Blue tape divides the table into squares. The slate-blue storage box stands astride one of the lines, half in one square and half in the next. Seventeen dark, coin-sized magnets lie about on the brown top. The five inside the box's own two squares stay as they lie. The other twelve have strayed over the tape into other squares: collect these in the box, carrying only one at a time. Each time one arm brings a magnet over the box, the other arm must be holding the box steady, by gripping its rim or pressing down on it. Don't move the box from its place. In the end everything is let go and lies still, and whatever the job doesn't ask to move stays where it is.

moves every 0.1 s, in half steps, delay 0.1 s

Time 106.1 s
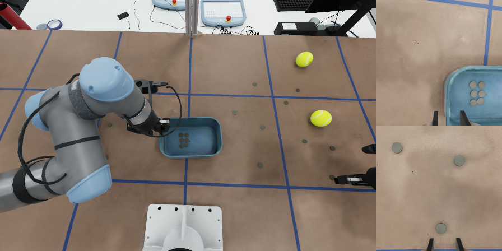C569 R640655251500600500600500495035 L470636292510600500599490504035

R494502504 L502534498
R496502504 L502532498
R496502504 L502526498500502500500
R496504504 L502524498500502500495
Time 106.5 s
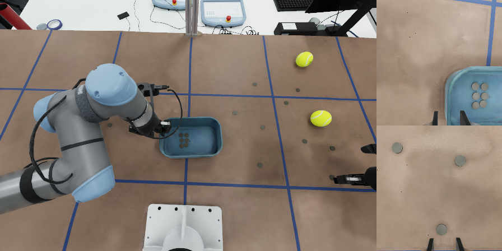C569 R639656252500600500600500495035 L470640292510600500599490504035

R496506506 L502522498500502500495
R496508506 L502522498500502500495
R496508506 L502522498
R496508506 L502520498
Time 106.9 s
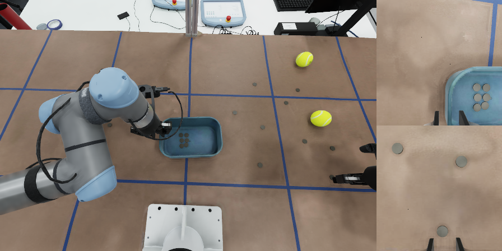C569 R639656252500600500600500495035 L470642292510600500599490503031

R498508504 L502520498
R498508504 L502518496
R498508504 L502516496
R498506504 L502514496
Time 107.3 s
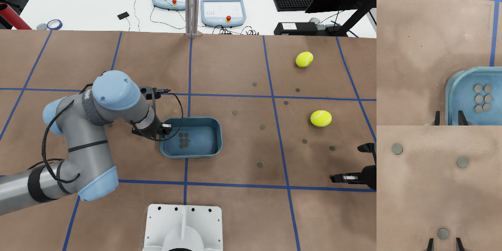C569 R639657253500600500600500495035 L471644292510600500599490503030

R498506504 L500512498
R498504502 L500512498
R498504502 L500512498
R498504502 L500512498
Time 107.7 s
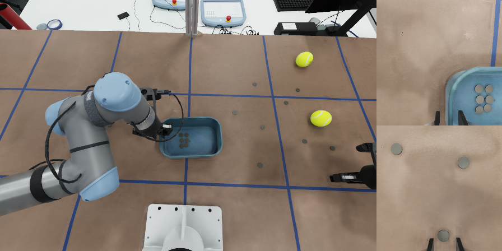C569 R639658253500600500600500495035 L471645292510600500599490503030

R498504502 L502512498
R498504502 L502512498
R498504502 L502512498500500500487
R498504502 L502510498500500500487
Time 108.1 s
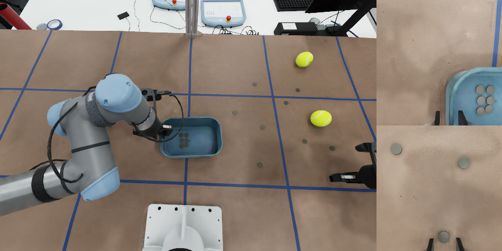C569 R639659253500600500600500495035 L471646292510600500599490503030

R498504504 L502510498500500500487
R498504502 L502508498
L502504498500500500477
L502504498500500500483
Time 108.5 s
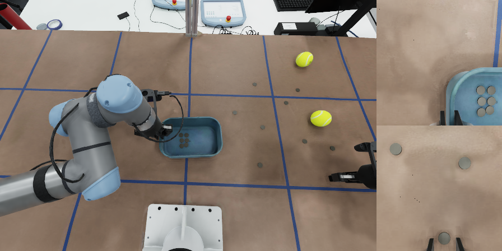C569 R638659254500600500600500495035 L471647292510600500599490503017

L502502498500500500483
L500502498500500500483
L500502498500500500492
L500502498500500500493
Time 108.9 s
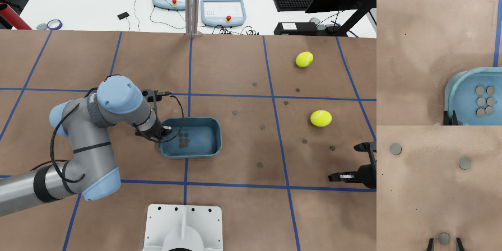C569 R638659254500600500600500495035 L471648292510599500599490503007

L500502498500500500493
R500500502
R500502504
R500504504
R500506506
R502506506
R502506504
R502506502
R502506502
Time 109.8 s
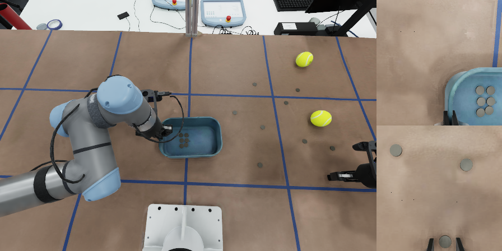C569 R638660255500600500600500496035 L471648292510599500599490503007

R502508500
R500508500
R500508500
R500508500
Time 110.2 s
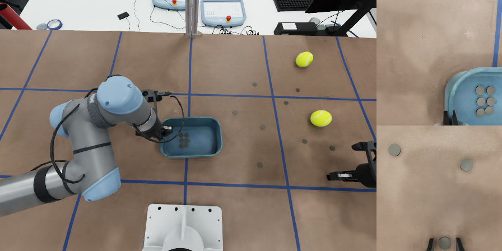C569 R638661255500600500600500496035 L471648292510599500599490503007

R500508500
R500508500
R500506500
R500500500
